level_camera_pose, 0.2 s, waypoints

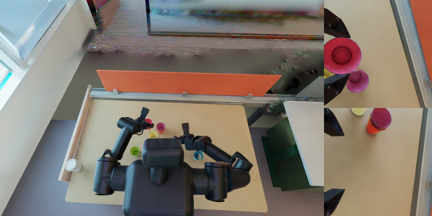R 150 1315 476, -7 87 50, 99 0 14, 103. L -129 1279 576, 20 87 45, 91 0 -41, 76. Camera 1481, -1 87 49, 100 1 0
R538829369493587550599500514103 L468820394520587545591500459076

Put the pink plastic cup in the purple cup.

R537829369493586550599501514103 L477818395523587544589500454064
